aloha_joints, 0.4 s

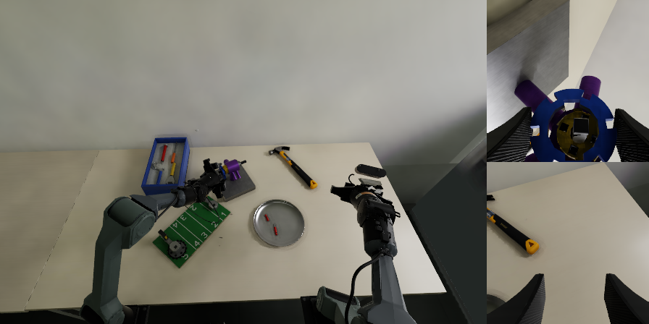R joints -20 60 -45 0 31 0, 288 -420 265, 71 -28 -65, -37 -93 -1, 47. L joints -33 126 -75 -28 -17 -98, 497 16 107, 79 -35 -51, 61 28 74, 62. Camera -111 -55 895, 64 -2 -77, -4 -100 0
[-0.569, 2.202, -1.307, -0.491, -0.302, -1.708, 0.63, -0.353, 1.055, -0.781, -0.007, 0.533, 0.009, 0.47]

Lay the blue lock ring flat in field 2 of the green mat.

[-0.549, 2.161, -1.232, -0.384, -0.357, -1.793, 0.21, -0.353, 1.055, -0.781, -0.007, 0.533, 0.009, 0.47]
